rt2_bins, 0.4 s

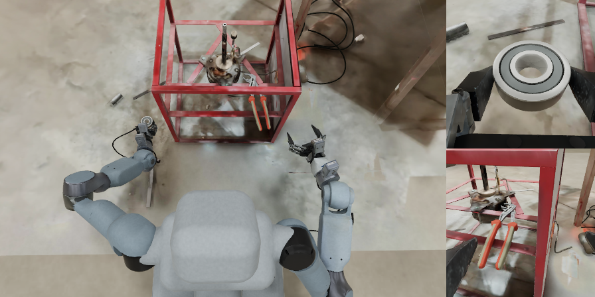R 420 -324 543, 93 27 -26, 29 -96 4, 101. L 615 384 174, 86 14 -49, 17 -99 1, 64. Camera 29 -9 1514, 31 -1 -95, -1 -100 1

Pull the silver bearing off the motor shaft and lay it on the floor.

0 128 128 128 128 128 128 0 119 131 82 128 129 140 196
